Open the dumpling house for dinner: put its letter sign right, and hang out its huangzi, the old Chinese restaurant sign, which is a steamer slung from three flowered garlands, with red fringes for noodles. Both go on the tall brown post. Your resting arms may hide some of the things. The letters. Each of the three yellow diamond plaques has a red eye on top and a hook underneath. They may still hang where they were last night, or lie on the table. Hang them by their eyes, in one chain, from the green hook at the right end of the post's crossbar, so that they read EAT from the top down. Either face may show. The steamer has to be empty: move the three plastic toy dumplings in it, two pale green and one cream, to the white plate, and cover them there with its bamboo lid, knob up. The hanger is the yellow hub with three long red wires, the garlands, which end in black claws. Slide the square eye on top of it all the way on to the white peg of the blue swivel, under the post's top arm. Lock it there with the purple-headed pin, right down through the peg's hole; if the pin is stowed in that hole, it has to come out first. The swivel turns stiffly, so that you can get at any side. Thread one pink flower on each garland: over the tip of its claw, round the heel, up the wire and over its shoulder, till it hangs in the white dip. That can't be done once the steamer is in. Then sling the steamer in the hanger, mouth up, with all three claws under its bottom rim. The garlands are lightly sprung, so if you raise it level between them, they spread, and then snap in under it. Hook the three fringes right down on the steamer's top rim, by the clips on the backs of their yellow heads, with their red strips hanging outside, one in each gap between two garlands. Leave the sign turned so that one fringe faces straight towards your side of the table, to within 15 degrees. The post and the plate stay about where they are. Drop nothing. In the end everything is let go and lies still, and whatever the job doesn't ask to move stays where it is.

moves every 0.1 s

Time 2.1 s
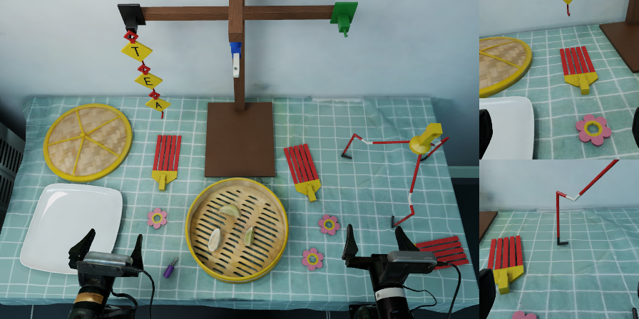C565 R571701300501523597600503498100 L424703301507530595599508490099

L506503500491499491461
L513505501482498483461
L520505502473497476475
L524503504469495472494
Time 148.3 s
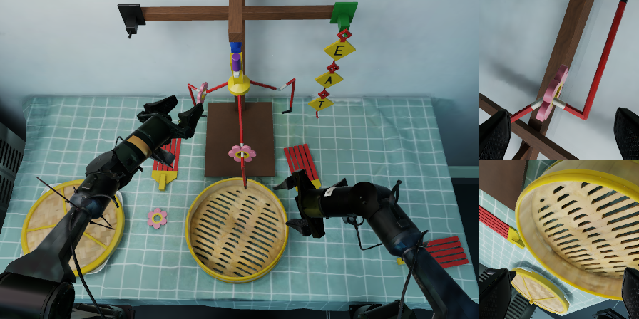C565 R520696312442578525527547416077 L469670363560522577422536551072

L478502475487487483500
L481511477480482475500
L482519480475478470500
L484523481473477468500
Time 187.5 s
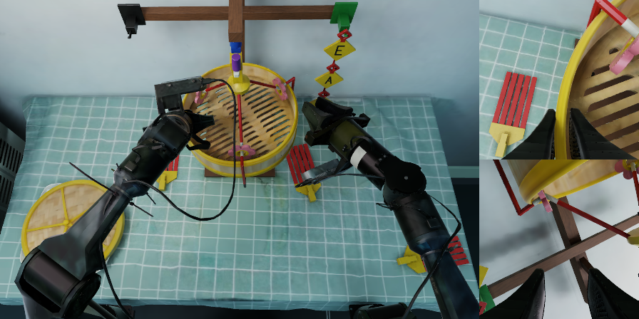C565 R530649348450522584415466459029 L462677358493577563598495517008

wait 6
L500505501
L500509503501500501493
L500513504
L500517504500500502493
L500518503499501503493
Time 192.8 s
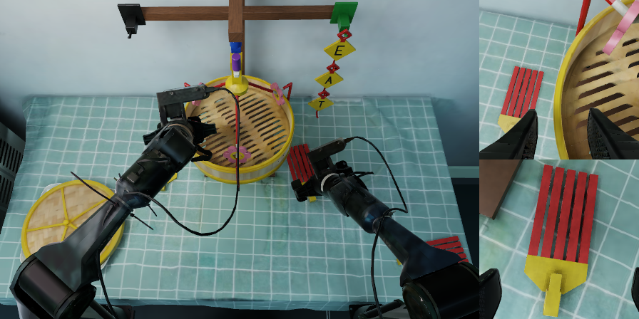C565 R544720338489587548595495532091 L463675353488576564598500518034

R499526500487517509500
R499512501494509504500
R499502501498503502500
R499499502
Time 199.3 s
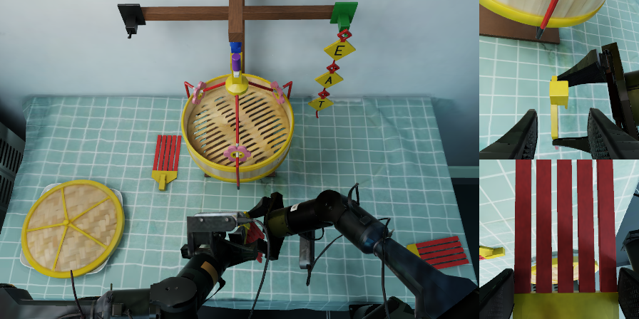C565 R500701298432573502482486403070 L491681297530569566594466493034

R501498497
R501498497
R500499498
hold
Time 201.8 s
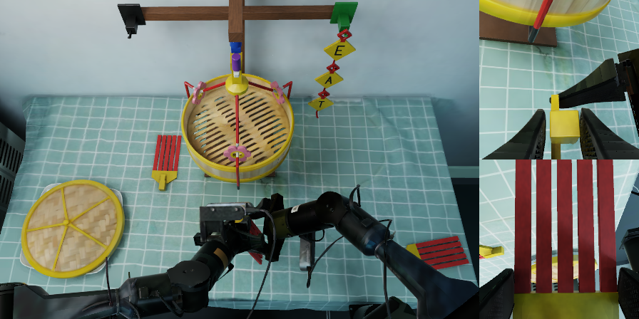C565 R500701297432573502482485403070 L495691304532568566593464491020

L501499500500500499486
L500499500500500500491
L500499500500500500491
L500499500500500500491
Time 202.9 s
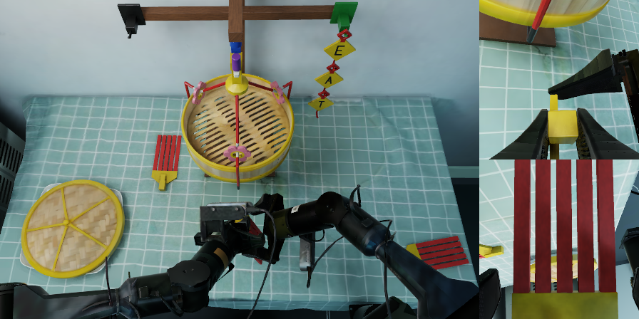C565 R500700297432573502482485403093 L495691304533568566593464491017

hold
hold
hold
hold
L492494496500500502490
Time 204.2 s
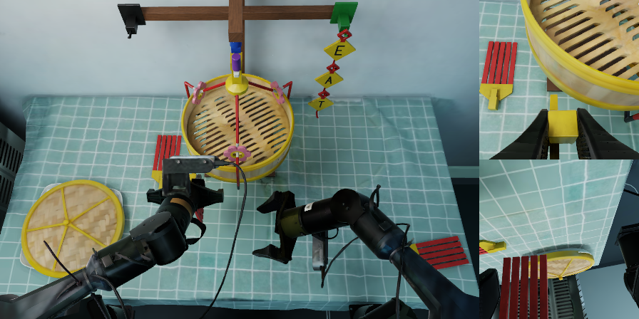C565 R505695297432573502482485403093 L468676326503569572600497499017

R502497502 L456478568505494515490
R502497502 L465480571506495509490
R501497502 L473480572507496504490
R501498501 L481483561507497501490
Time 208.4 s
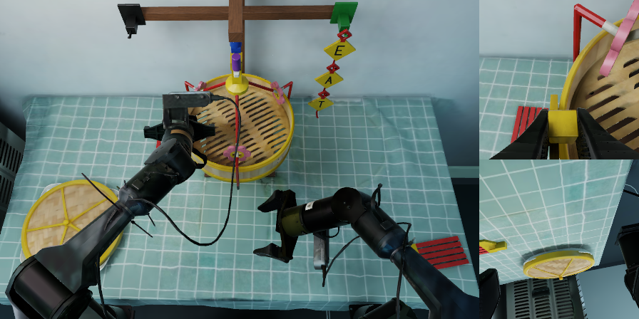C565 R506695297432573501482485403093 L462676360489561578599508508017

hold
hold
hold
L500501499500499499540
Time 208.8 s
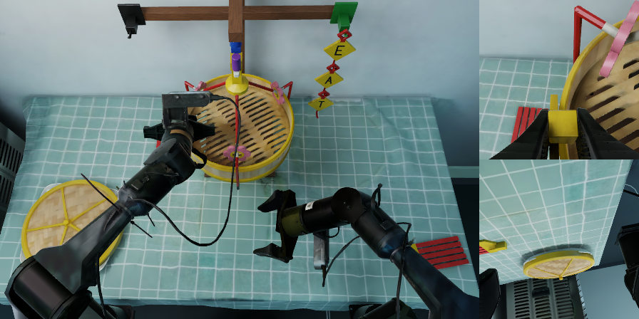C565 R506695297432573501482485403093 L462676360489561578599507508022

L500501499499499499540
L499501499499500500540
L499501500499500500540
L500501500499500500532
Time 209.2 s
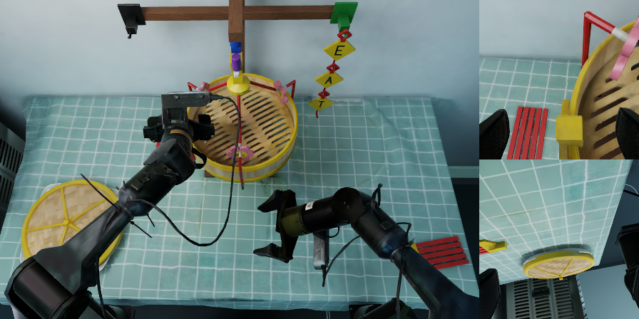C565 R506695297432573501482485403093 L462676360489561578599507509081

L500501499499500500517
hold
hold
hold
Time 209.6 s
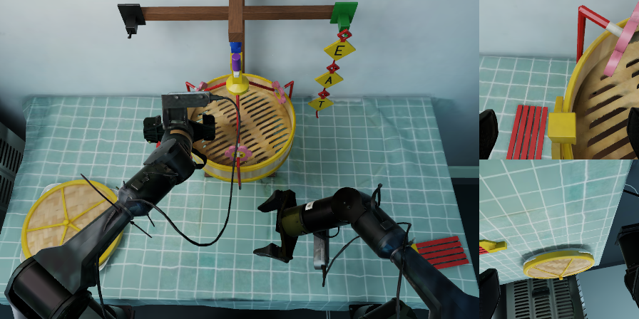C565 R506695297432573501482485403093 L462676359489562578599507508091

hold
L500492490
L500484479500499501500
L504479474500498494500
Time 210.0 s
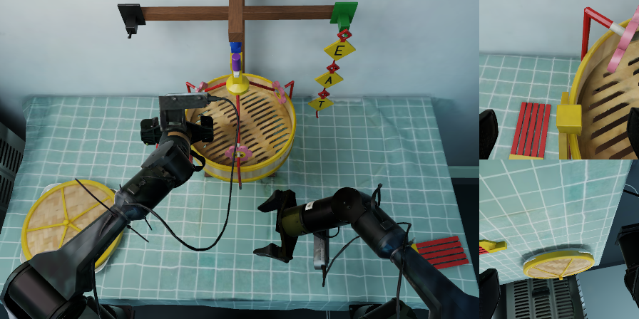C565 R506695297432573501482485403093 L461673356488562578599507510091

L511478474501498486500
L510484482501493472500
L507490488501489461500
L505496493499486455500
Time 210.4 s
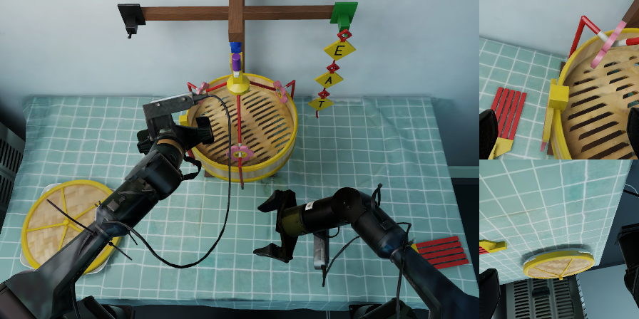C565 R506695297432573501482485403093 L463668350500563578596478518091

L502500496498484453500
L502501498497483453500
L501502499496482453500
L500503500495482453500
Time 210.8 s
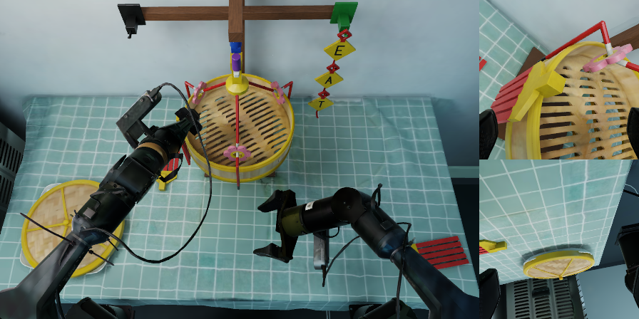C565 R506695297432573501482485403093 L462669348516562577568437537091

L498504500494481453500
L495506500493480455500
L492508499492480456500
L479521495494485472500
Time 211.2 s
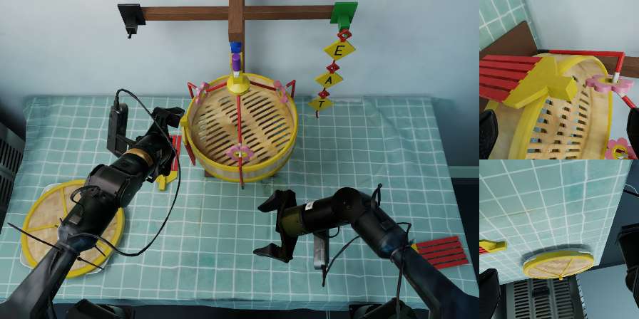C565 R506695297432573501482485403093 L460673347527559576522420555091

L467533490496490488500
L463546497498502512500
L464553505498511529500
L468559517495520538500
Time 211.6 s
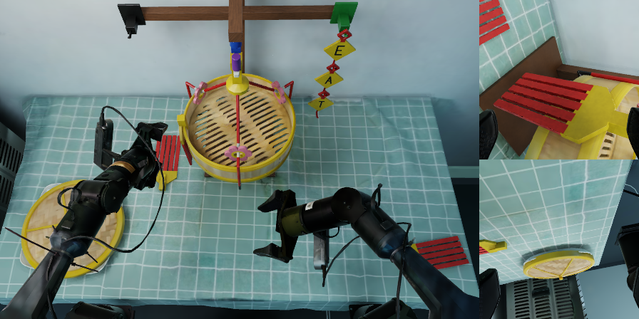C565 R506695297432573501482485403093 L449686346522565573532425558091

L469567526492523541500
L473566529490527540500
L476561529490529538500
L479554529491533537500
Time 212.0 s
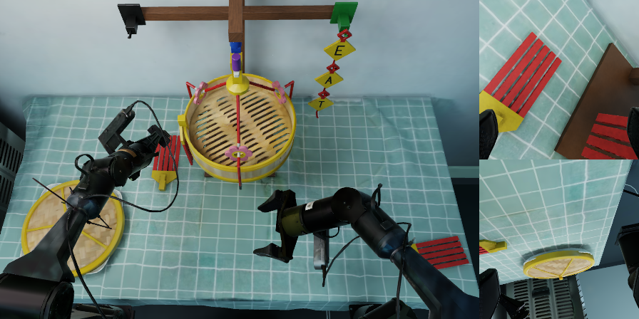C565 R506695297432573501482485403093 L440706355511579561574453548091

L480552528491535536500
L481551527491537534500
L481551527490538532500
L484545524492532526500
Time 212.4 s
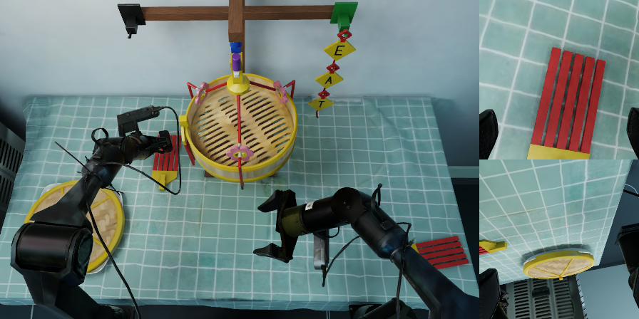C565 R506695297432573501482485403093 L434722365504587550598488514091

L486539521493526520500
L491525513496515512500
L495514506497507506500
L498506501499503503500
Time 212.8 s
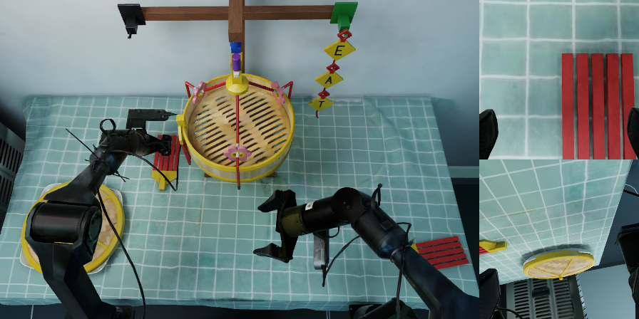C565 R506695297432573501482485403093 L431729369501589545600500497091

L499504500
L499504500
L499504500
L499504500
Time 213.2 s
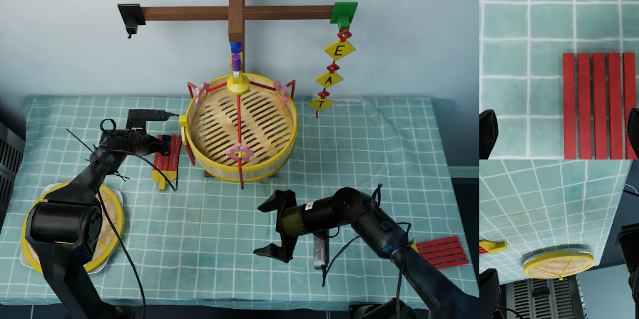C565 R506695297432573501482485403093 L431729369500589545600501496091

L500503501
hold
hold
hold
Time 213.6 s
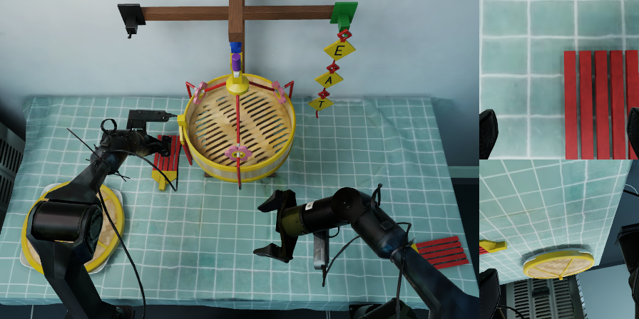C565 R506695297432573501482485403093 L431730369500590545600502496091

hold
hold
hold
hold
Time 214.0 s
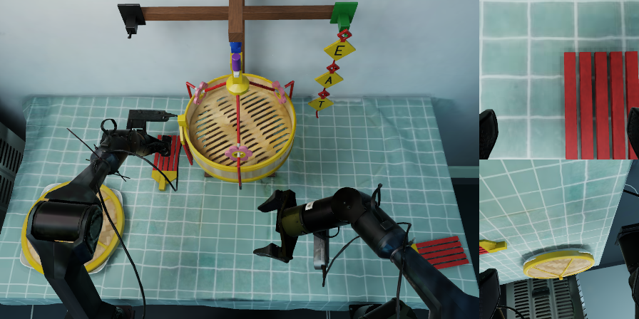C565 R506695297432573501482485403093 L431730369500589545600502496091

hold
hold
hold
hold
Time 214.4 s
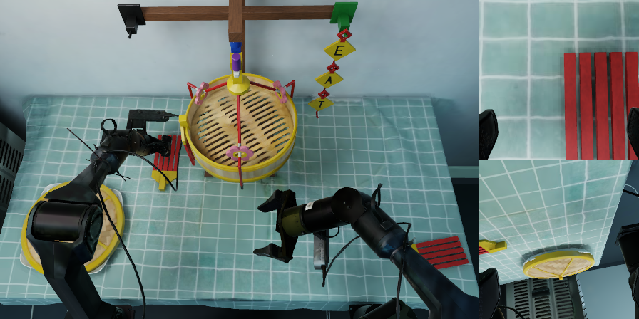C565 R506695297432573501482485403093 L431730369500589545600502496091

hold
hold
hold
hold
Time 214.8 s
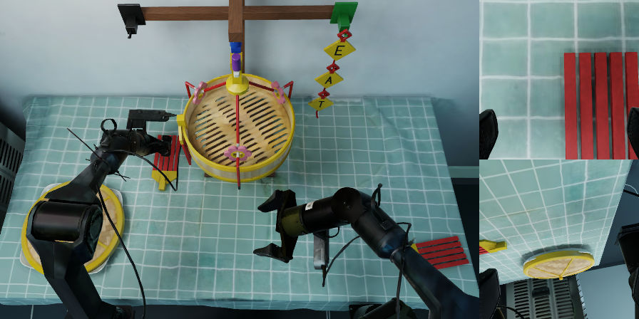C565 R506695297432573501482485403093 L431730369500589545600502496091

L508506500500499499500
L516511501501498499500
L520515500
L520516498
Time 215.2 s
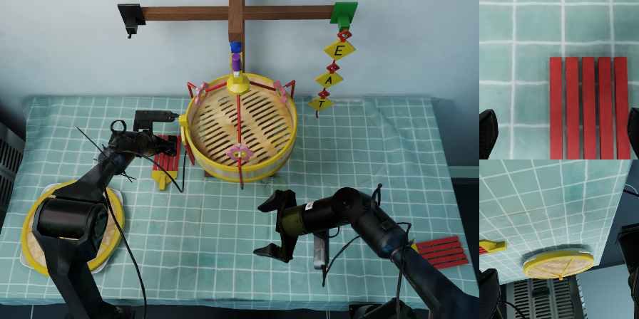C565 R506695297432573501482485403093 L435732370500588547600502497091

L516515496499499499500
L509512495
L506511495
L504511496
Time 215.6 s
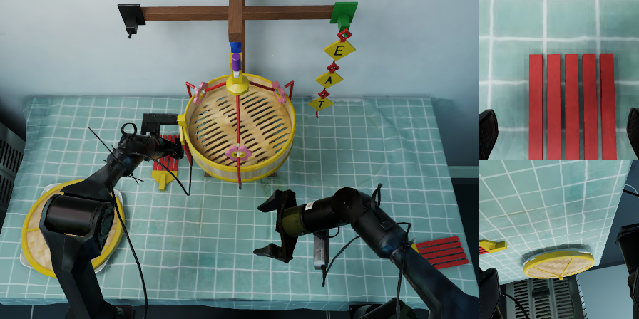C565 R506695297432573501482485403093 L439735370500588547600501497091

L504511496
L504512495498500500500
L503512494
L502512494
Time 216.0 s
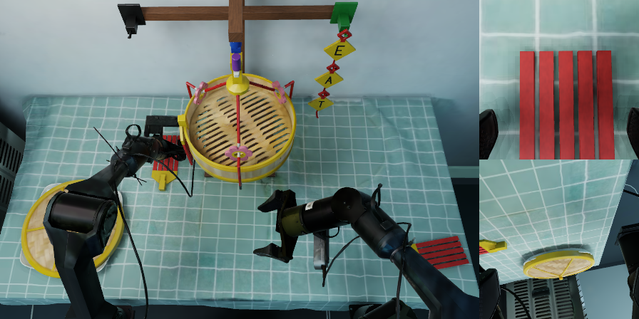C565 R506695297432573501482485403093 L440738370501589546600501496091

L501510495
L500507495
L500505495
L500504495
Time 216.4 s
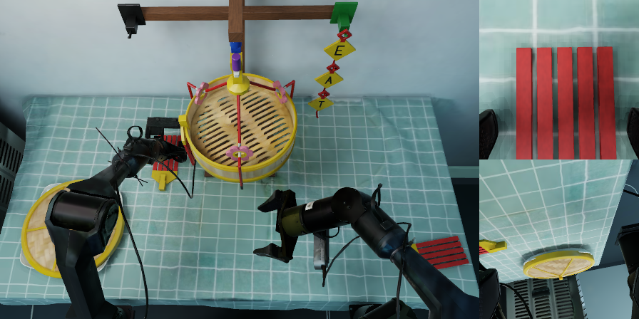C565 R506695297432573501482485403093 L440739370501589546600501496091

L500504496
L500504496
L500503496
L500502497
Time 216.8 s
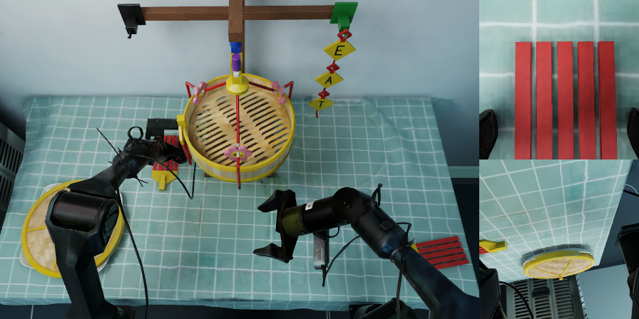C565 R506695297432573501482485403093 L440740369500589545600501497091

hold
hold
hold
hold
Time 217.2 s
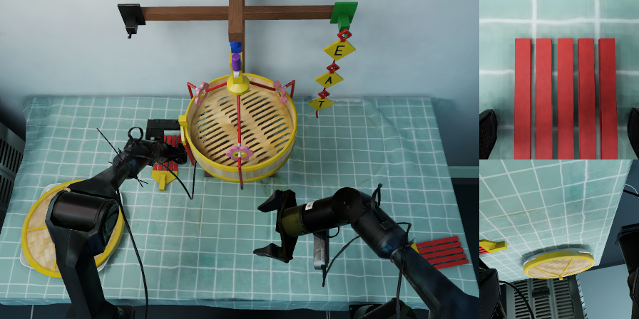C565 R506695297432573501482485403093 L440740368500589545600501497091

hold
hold
hold
hold
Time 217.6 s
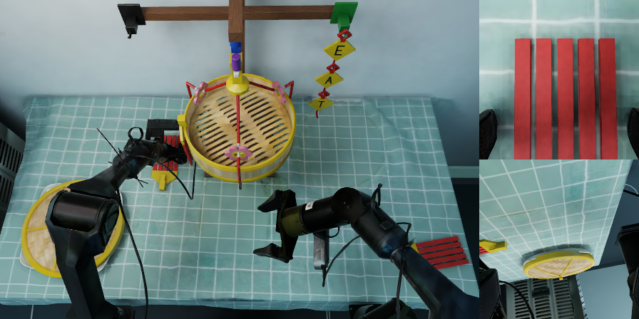C565 R506695297432573501482485403093 L440740368500589545600501497091

hold
hold
hold
hold
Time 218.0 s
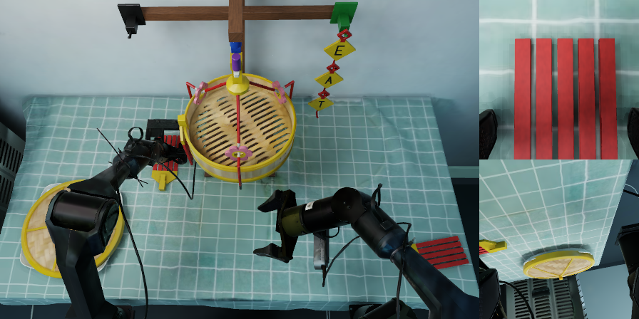C565 R506695297432573501482485403093 L440740368500589545600501497091

hold
hold
hold
hold
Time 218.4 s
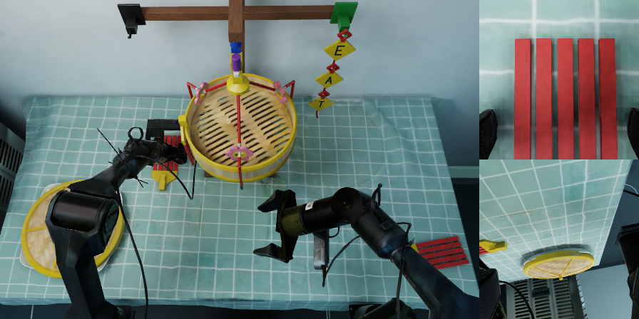C565 R506695297432573501482485403093 L440740368500589545600501497091

hold
hold
hold
hold
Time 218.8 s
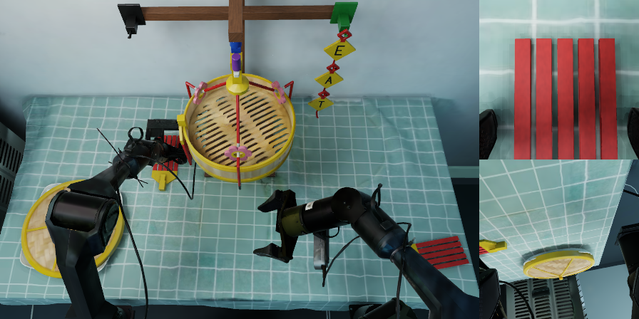C565 R506695297432573501482485403093 L440740368500589545600501497091

hold
hold
hold
hold
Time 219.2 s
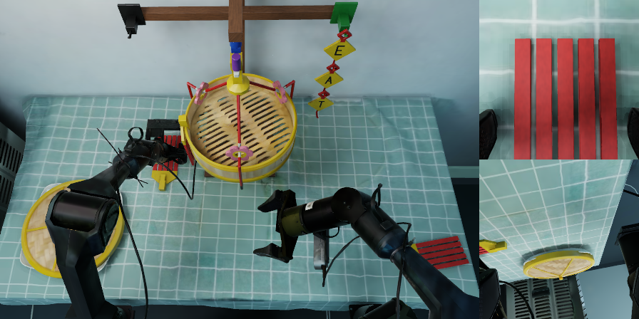C565 R506695297432573501482485403093 L440740368500589545600501497091

hold
hold
hold
hold
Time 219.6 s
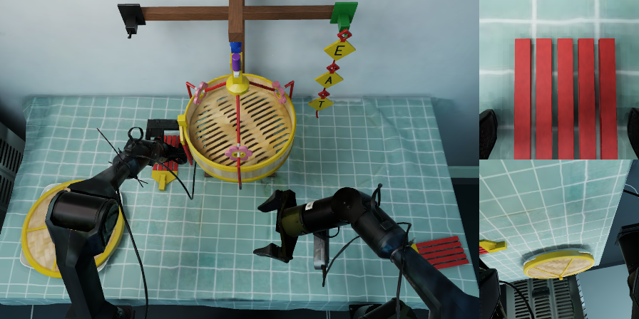C565 R506695297432573501482485403093 L440740368500589545600501497091

R500495499511492500460 L500500500500500500470
R499491499523484500460 L500500500500500500470
R499486497533476499460 L500500500500500500482
R498484496538473498478 L500500500500500500492
